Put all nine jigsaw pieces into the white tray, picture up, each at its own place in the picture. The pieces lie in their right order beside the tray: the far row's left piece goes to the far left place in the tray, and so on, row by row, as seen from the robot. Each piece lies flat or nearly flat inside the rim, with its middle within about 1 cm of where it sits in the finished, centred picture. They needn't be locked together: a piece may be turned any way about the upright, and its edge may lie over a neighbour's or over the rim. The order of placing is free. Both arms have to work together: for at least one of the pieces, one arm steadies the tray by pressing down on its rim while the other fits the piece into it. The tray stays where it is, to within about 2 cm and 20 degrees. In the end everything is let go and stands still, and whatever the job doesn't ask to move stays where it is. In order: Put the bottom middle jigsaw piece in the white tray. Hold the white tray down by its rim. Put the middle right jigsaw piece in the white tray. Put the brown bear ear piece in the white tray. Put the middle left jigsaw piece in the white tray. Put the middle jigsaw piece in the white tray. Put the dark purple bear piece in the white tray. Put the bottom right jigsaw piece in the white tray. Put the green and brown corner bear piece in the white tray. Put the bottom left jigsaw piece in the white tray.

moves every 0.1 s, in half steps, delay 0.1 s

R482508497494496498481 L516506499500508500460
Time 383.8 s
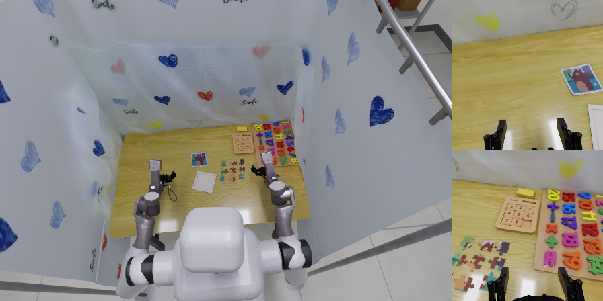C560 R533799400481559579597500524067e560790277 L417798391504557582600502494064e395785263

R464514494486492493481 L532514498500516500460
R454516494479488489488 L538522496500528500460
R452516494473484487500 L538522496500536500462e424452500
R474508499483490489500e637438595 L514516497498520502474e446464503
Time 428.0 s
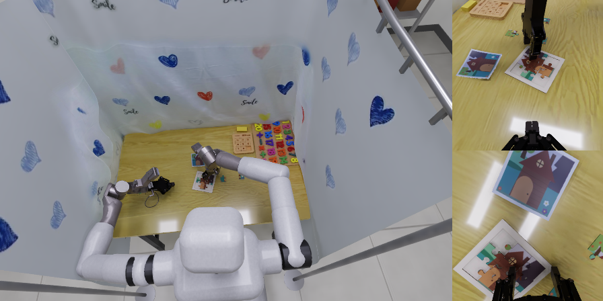C560 R470823396494599510584499555051e541732353 L426813380579554529534500406000e367758280

R536480498496494500500
R564476501496490498500
R600482507496486496500
R618492504496482496500
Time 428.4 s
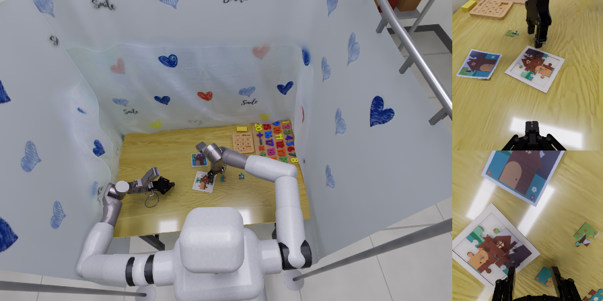C560 R482819395495600506579500562051e551731352 L426813380579554529534500406000e367758280

R630506503494482494500
R628516501494482496500
R596526497494488498500
R574526498496492496500e530476494
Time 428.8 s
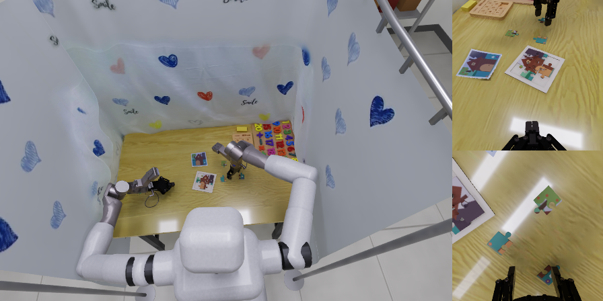C560 R506822396497600502570500571051e565729350 L426813380579554529534500406000e367758280

R536522498498494498500e508476500
R522516501
R508508500
R502504500
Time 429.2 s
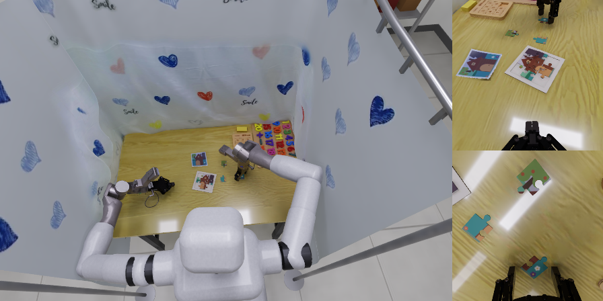C560 R511825396498600501568500573051e568726349 L426813380579554529534500406000e367758280

hold
hold
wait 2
R500508498
R500512500
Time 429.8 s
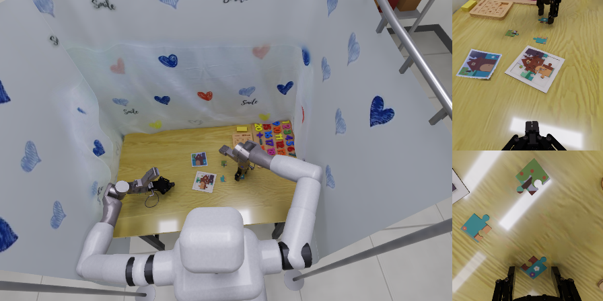C560 R511826396498600501569500573051e568726349 L426813380579554529534500406000e367758280

R500512498
R500510498e484474507
R500506500500500500483e484472507
R502504500500498498483
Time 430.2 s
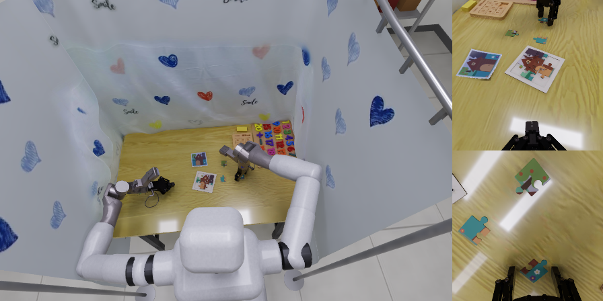C560 R511827396498600502569500573045e567724350 L426813380579554529534500406000e367758280

R500504496498498498489
R500504494498500498494
R500504494500500500494
R500504496500500500494
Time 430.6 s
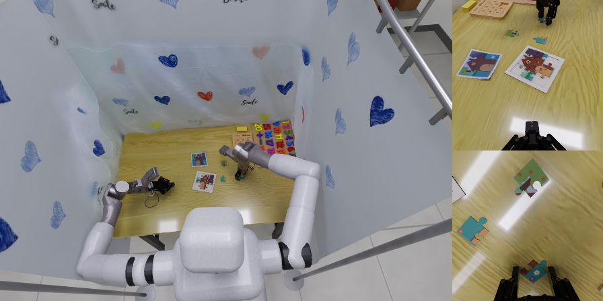C560 R511827396499600502569499573040e566723350 L426813380579554529534500406000e367758280

R500490494498500500504
R500476494
R482468495
R464470492502504502500e480462507
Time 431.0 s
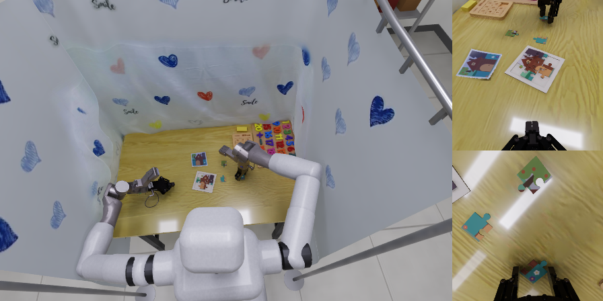C560 R510824395499600501569500572040e565721351 L426813380579554529534500406000e367758280

R427478476504510504500e459464512
R409480471508512500500
R392488460506512502500
R390492460504512504500
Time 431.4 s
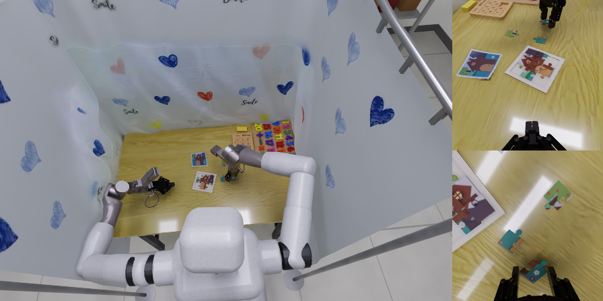C560 R490820389496600505577500564040e555718353 L426813380579554529534500406000e367758280

R390500460504514504500
R392506460504514504500
R412514465504510502500e460574500
R430520468500510504500e470574496
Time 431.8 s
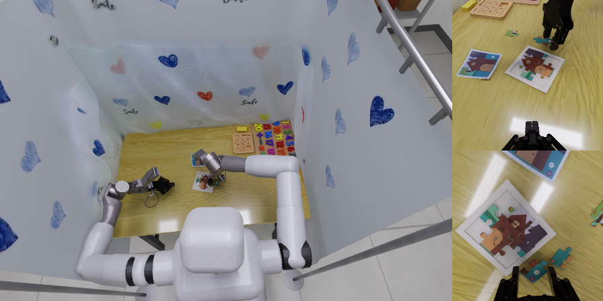C560 R473820384496599510582498557040e545722353 L426813380579554529534500406000e367758280

R457522476498506504500
R477518485
R492508498e500528496
R496502498e504524496
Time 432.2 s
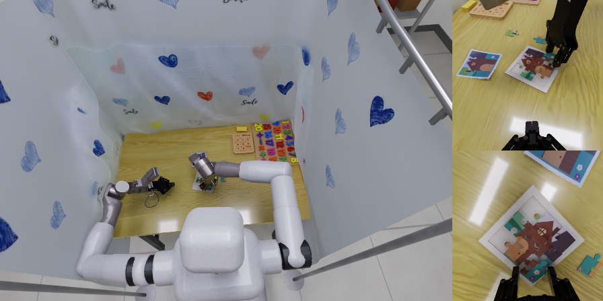C560 R467824381495599510584499555040e542730353 L426813380579554529534500406000e367758280

R498502496
hold
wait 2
R502504502
R502508502
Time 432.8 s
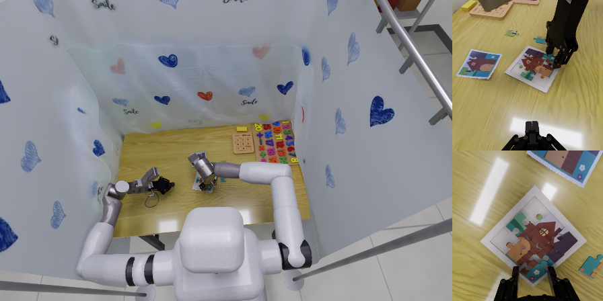C560 R467824381495599509584500555040e542733352 L426813380579554529534500406000e367758280

R500504500498500500514e506530494
R500500500498500500512e508534492
R498494500498502502508
R504484506
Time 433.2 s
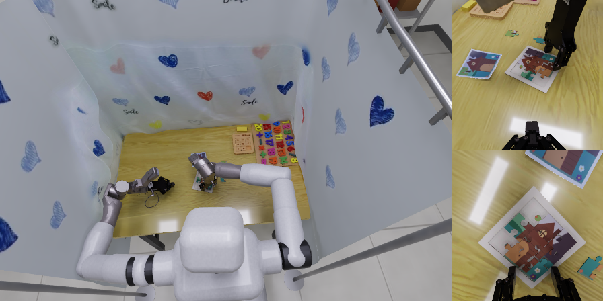C560 R467824381495599509584500554051e543736352 L426813380579554529534500406000e367758280

R516476533498494500500
R529472556498490500500
R549478591498490496500e502494502
R559488609496488496500
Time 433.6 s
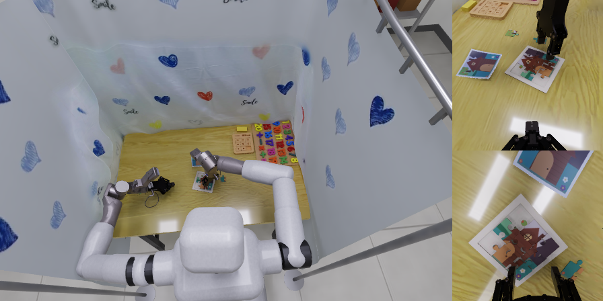C560 R475819395496600506578499562051e542733352 L426813380579554529534500406000e367758280

R560504611494490496500
R559514605492488496500e418438504
R561514603498486492500e404458495
R563514603498486492500e389494482
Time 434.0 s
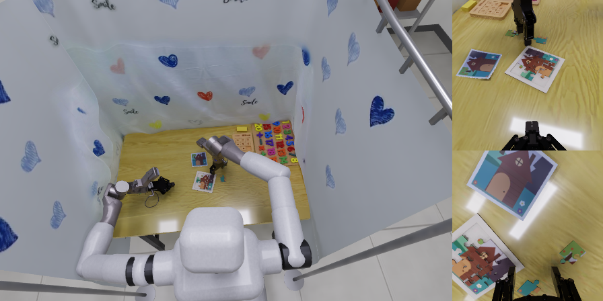C560 R481823406495600501575503566051e535731352 L426813380579554529534500406000e367758280

R552510583500490492500e403512479
R537504560502492492500e421522478
R520498535502496494500e451518483
R503500512
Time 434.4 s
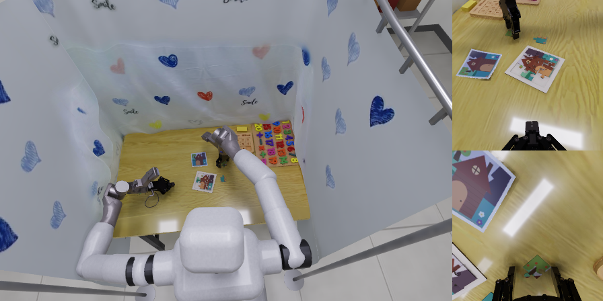C560 R488825417499600501572500569051e525732350 L426813380579554529534500406000e367758280

R498502498
hold
hold
hold
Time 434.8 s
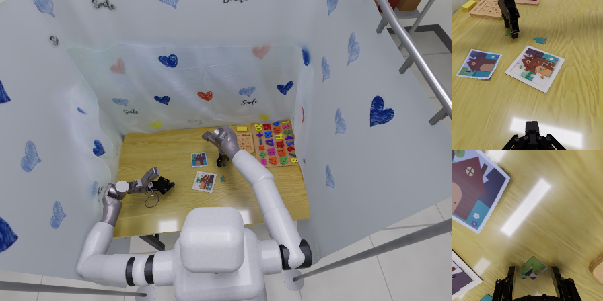C560 R487826417499600501572500569051e523733349 L426813380579554529534500406000e367758280

hold
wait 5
R500506500500498500500
R500510500500496500500
R500512498
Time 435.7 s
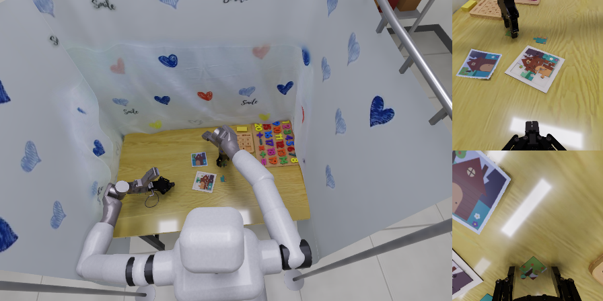C560 R488826417499600501571500570051e522733349 L426813380579554529534500406000e367758280

R498512498
R498508498500500500483
R498506498500498500483
R500506496500498500489
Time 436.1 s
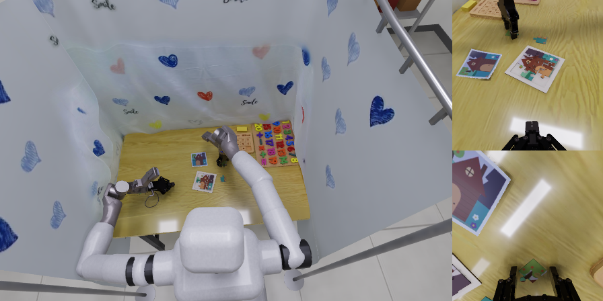C560 R487827417499600501571500570040e522734349 L426813380579554529534500406000e367758280

R502504498500500500494
R502504498498500500494
R502506498498500500494
R500492498500500498505
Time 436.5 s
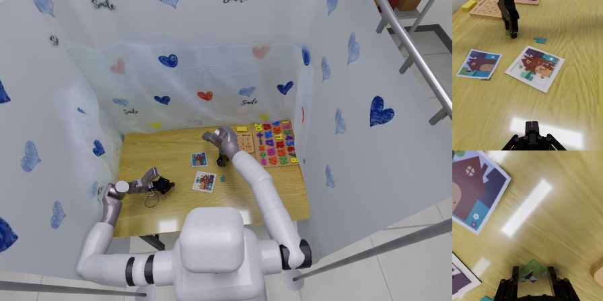C560 R488827417499600501571500570040e523733349 L426813380579554529534500406000e367758280

R498476496
R481466489502502502500
R465464486504504504500
R426470460503510510500
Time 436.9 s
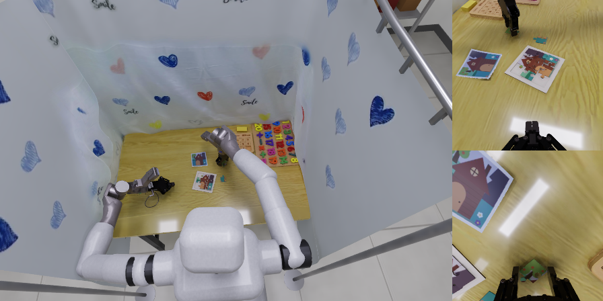C560 R485822415499600503572499569040e526730351 L426813380579554529534500406000e367758280

R400476449507516510500
R383486434509518510500
R368494423509520512500
R384506428507520512500
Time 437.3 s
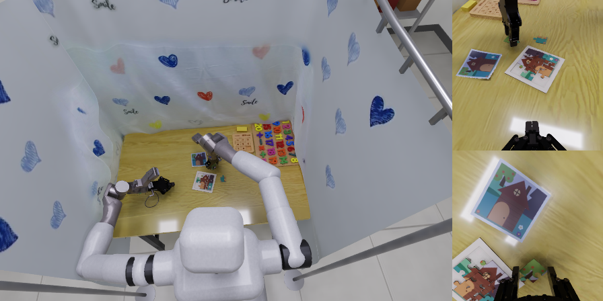C560 R468820407495599511580498560040e528731351 L426813380579554529534500406000e367758280

R405514437504514508500
R450518463
R479516489e490524492
R494508500e500518496
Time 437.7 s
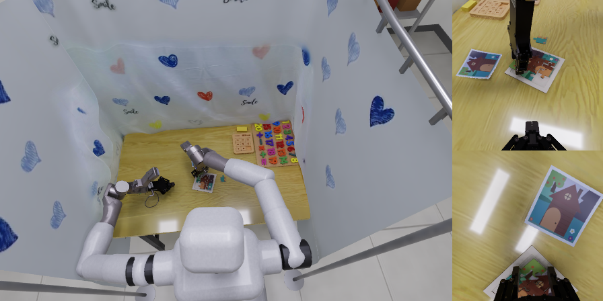C560 R456823400493599514584499555040e525734350 L426813380579554529534500406000e367758280

R492504494
R496498500
R496498500
R496498500
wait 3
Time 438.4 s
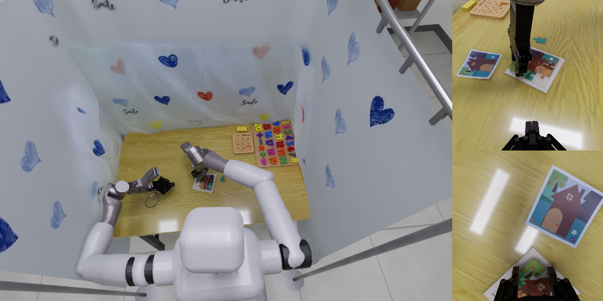C560 R455824399492599513584500555040e525736349 L426813380579554529534500406000e367758280

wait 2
R502502500
R504506498
R504504498502500500514
R506504500500500500512
R508494500500500500508
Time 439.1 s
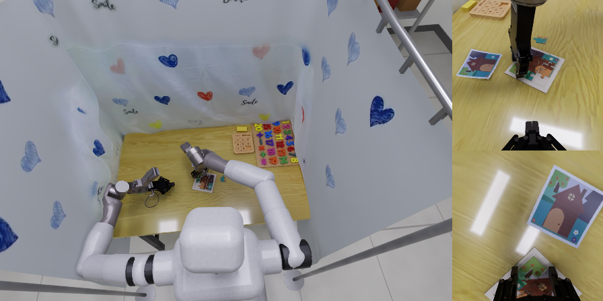C560 R455824398491599513584500555050e526736350 L426813380579554529534500406000e367758280

R510486501
R528478497498496498500
R548474494494490496500e549494513
R577480492494484494500e571494514
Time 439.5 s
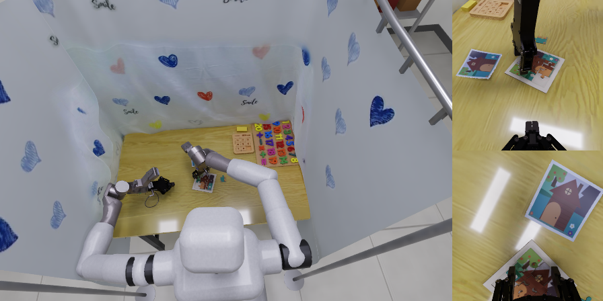C560 R460820397493599511581500558051e532735351 L426813380579554529534500406000e367758280

R591490487492480494500
R603506485490480492500
R603516485490480492500
R579524486492484494500e550480503
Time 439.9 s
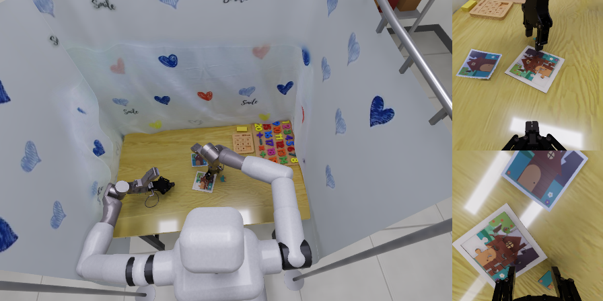C560 R480821393496600502570501571051e546733352 L426813380579554529534500406000e367758280

R558524493496490494500
R532520500500494496500
R516518499
R506512496e496480504
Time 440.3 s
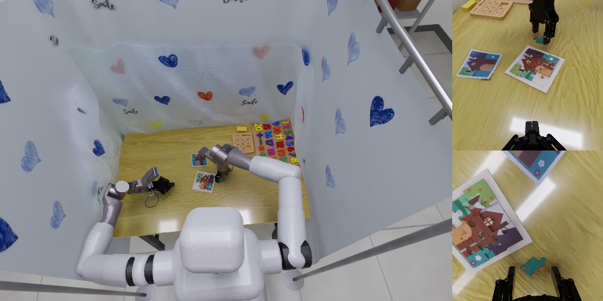C560 R485825392498600501568501574051e550731352 L426813380579554529534500406000e367758280

R504506498e494478504
R506496504
hold
hold
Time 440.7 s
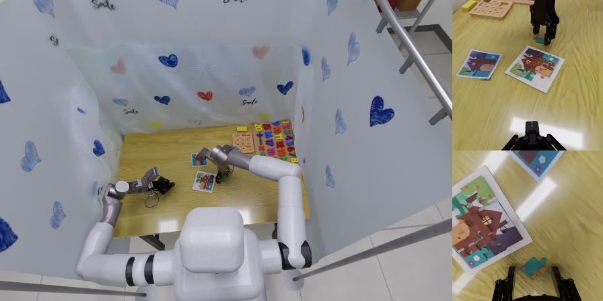C560 R486825392498600501568500574051e550730353 L426813380579554529534500406000e367758280

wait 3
R502506500
R502512500500502500500
R502514500
R502510498e484474503
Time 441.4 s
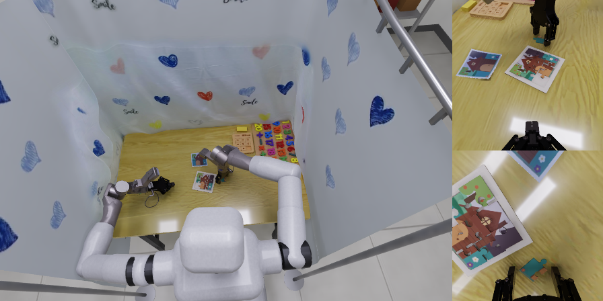C560 R486827393498600501568500573051e549729353 L426813380579554529534500406000e367758280

R500506498500500500483e484470505
R502504500500498498483
R500504496498500498489
R500504494498500498494
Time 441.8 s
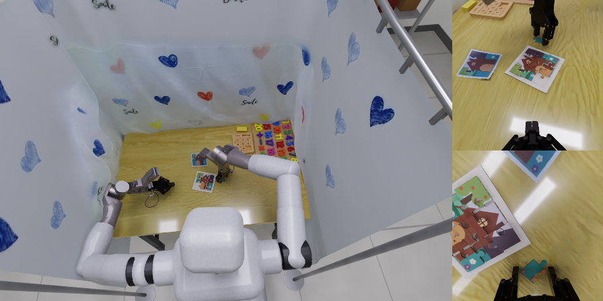C560 R486827393498600502569500573040e548726353 L426813380579554529534500406000e367758280

R500504496500498500494
R500504496500500500495
R500490496498500500505
R500476496
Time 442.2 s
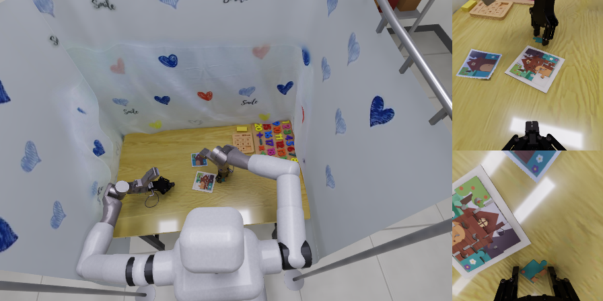C560 R486827392499600501568500573040e547725353 L426813380579554529534500406000e367758280

R482466497500504500500
R464466496504508502500e476462503
R425472486506512504500e450470501
R403476481508518502500
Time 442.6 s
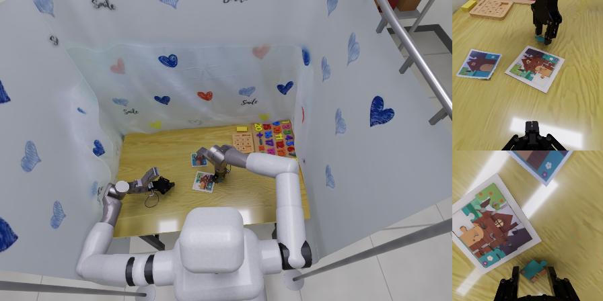C560 R476821389497600503574500567040e541723353 L426813380579554529534500406000e367758280

R385488474508520504500
R385494474508520506500
R407506475506516504500e455580486
R423520470498514508500e459572484
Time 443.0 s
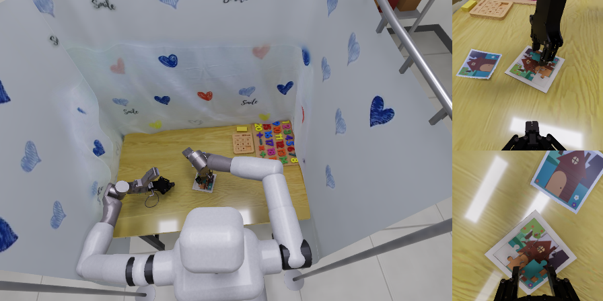C560 R456820385495599510582498557040e530728352 L426813380579554529534500406000e367758280

R453522480498508506500
R478518491
R494508500
Re498518496
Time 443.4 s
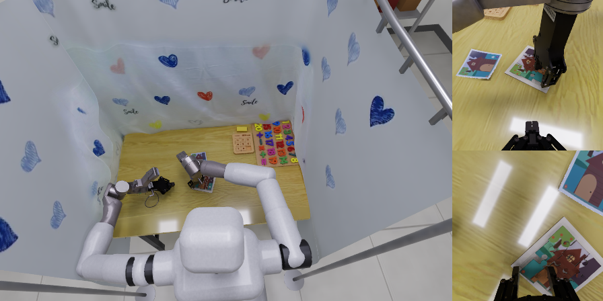C560 R452823383494599509584500555040e527734350 L426813380579554529534500406000e367758280

Re500518496
hold
hold
R502500504
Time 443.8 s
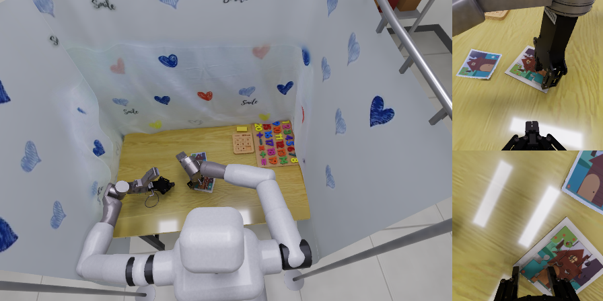C560 R452823383494599509584500555040e527736350 L426813380579554529534500406000e367758280

hold
hold
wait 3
R502504502
R502506502
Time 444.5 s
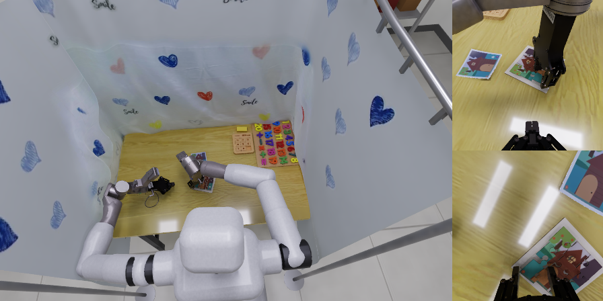C560 R452824384494599509584500555040e527737350 L426813380579554529534500406000e367758280

R500504500500500500514
R500500498500500500513e502528492
R500492498500500500509e504528494
R496488492
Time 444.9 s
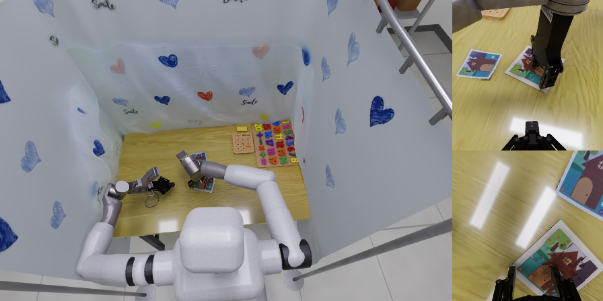C560 R452823384494599509584500554052e529738350 L426813380579554529534500406000e367758280

R510470491
R525456489
R549450480
R566450471
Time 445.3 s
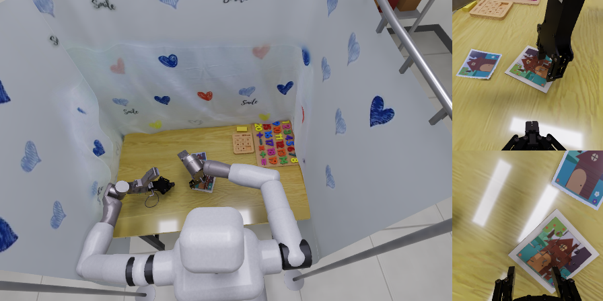C560 R457816381494599509584500554052e536739350 L426813380579554529534500406000e367758280

R565462473
R548482468500498508500
R527492481
R510498495
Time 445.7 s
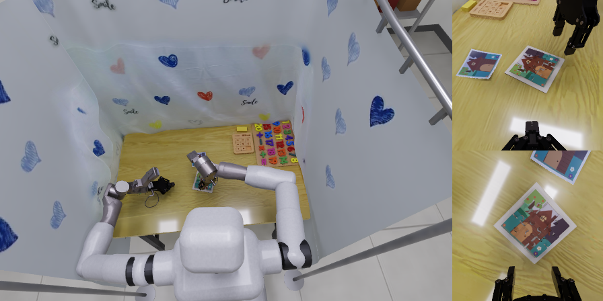C560 R468811377492599511583500555052e549742350 L426813380579554529534500406000e367758280

hold
hold
hold
hold
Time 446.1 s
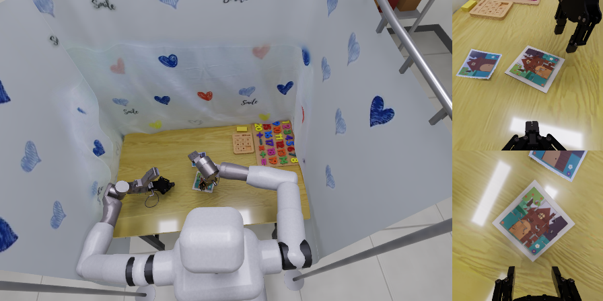C560 R468811377492599511583500555052e550742350 L426813380579554529534500406000e367758280

hold
hold
hold
hold
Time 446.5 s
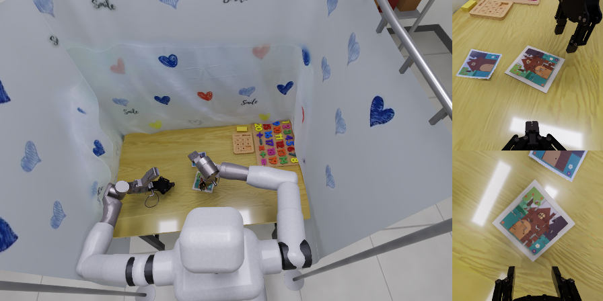C560 R468811376492599511583501555052e550742350 L426813380579554529534500406000e367758280

hold
hold
hold
hold
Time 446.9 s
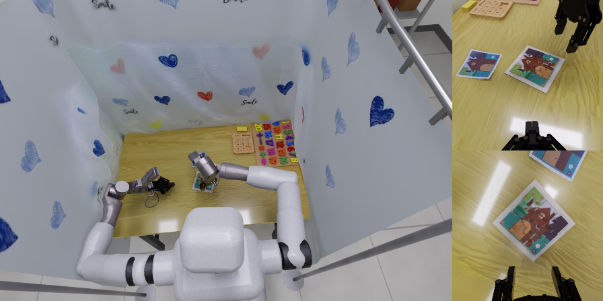C560 R468811376492599511583501555052e550742350 L426813380579554529534500406000e367758280

hold
hold
hold
hold
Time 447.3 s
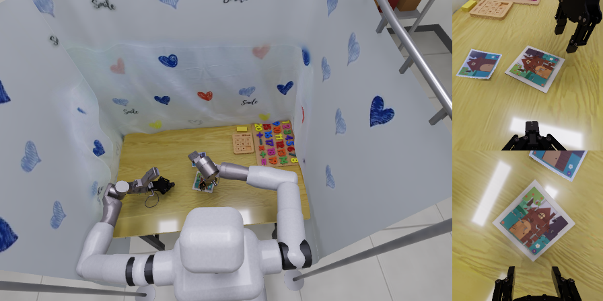C560 R468811376492599511583501555052e550742350 L426813380579554529534500406000e367758280

done
